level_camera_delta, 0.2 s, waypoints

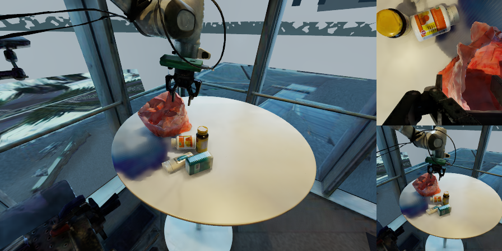R -28 243 571, -12 99 -2, -96 -11 27, 65. Camera 418, 0 53 85, 100 0 0

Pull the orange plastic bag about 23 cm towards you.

R498522505503503498499
